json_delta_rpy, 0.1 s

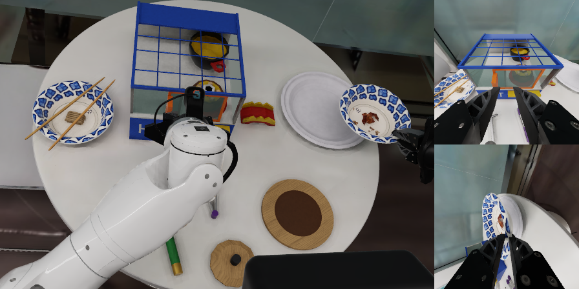R 453 -478 133, 76 20 -61, -59 -18 -79, 3. L 482 12 181, 82 -6 -57, -8 -100 0, 24. Camera 5 141 856, 50 -23 -83, -13 -97 19

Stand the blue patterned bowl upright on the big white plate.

{"right": {"position": {"x": 1.5, "y": -3.0, "z": -2.5}, "rotation": {"roll": 0.2, "pitch": -0.1, "yaw": -0.4}, "grip": 0.00}}
